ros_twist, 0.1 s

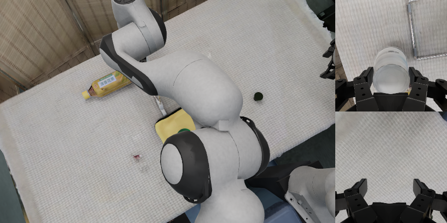R 343 -474 156, 0 0 -100, -75 67 0, 72. L 688 83 118, 0 -1 -100, -99 13 0, 55. Camera 233 195 1018, 23 -12 -97, -44 -90 0

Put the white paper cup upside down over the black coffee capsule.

right_twist: {linear: {x: 0.000, y: 0.000, z: 0.000}, angular: {x: 0.00, y: 0.00, z: 0.00}}
right_gripper: {position: 0.072}
left_twist: {linear: {x: -0.002, y: -0.001, z: 0.005}, angular: {x: 0.01, y: -0.02, z: -0.02}}
left_gripper: {position: 0.055}
